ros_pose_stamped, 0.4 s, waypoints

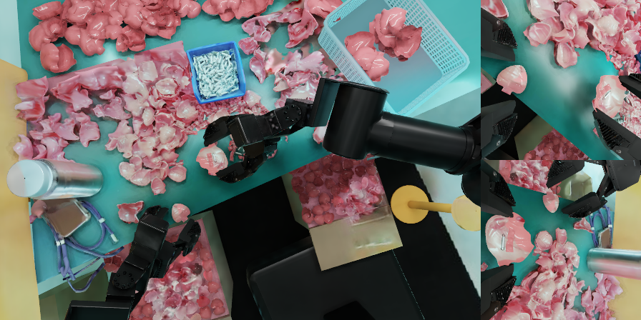R 534 194 48, 2 80 -60, 100 -4 -1, 65. L 447 320 20, 35 -39 -85, -73 -68 1, 56. Camera 452 155 752, 8 -3 -100, -40 -91 0
right_pose: {position: {x: 0.5342, y: 0.1936, z: 0.0476}, orientation: {x: -0.647, y: -0.620, z: -0.317, w: 0.311}}
right_gripper: {position: 0.0650}
left_pose: {position: {x: 0.4465, y: 0.3195, z: 0.0195}, orientation: {x: 0.883, y: -0.382, z: 0.248, w: 0.111}}
left_gripper: {position: 0.0562}

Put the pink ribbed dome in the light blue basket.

right_pose: {position: {x: 0.5549, y: 0.1195, z: 0.1079}, orientation: {x: -0.645, y: -0.620, z: -0.322, w: 0.309}}
right_gripper: {position: 0.0544}
left_pose: {position: {x: 0.4468, y: 0.3187, z: 0.0099}, orientation: {x: 0.884, y: -0.383, z: 0.246, w: 0.111}}
left_gripper: {position: 0.0295}
